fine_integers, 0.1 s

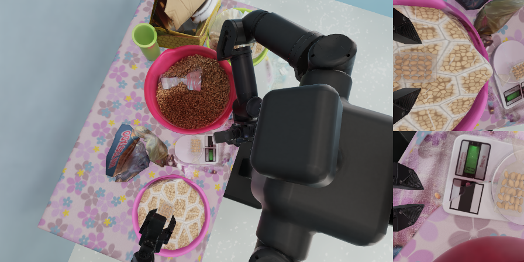R 107 -78 47, 17 5 -98, 51 -86 5, 23. L 268 339 169, -1 -36 -93, -100 4 -1, 67. Camera 216 84 1027, 5 -14 -99, -94 -34 0
10705,-7823,4719,-30139,-8365,-2860,2253,26809,33895,16878,19845,-20586,3757,6740

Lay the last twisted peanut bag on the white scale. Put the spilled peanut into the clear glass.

11891,-6779,4579,-30750,-7431,-1608,2198,26642,34125,15958,19975,-20561,3698,6774
